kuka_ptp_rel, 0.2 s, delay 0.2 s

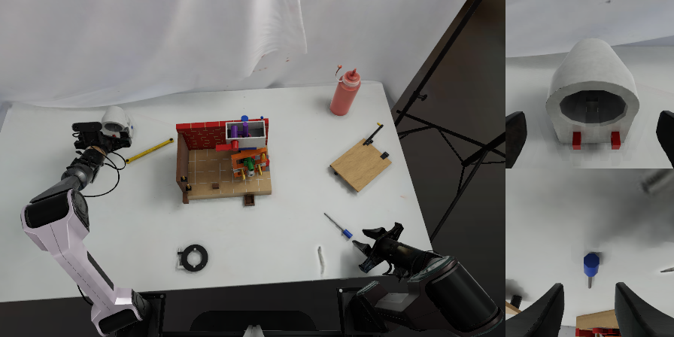R joints -57 86 -14 56 50 29, 177 -321 54, 48 43 -76, -68 73 -2, 39. L joints 22 125 -71 45 -24 -33, 536 444 88, 86 4 -50, 4 -100 -1, 98. Camera -7 -10 940, 42 0 -91, -3 -100 -1

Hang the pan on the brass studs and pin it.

R: PTP_REL {A1 -0.02, A2 0.07, A3 -0.06, A4 -0.06, A5 0.01, A6 -0.06}
R: GRIP(39.0)
L: GRIP(99.0)
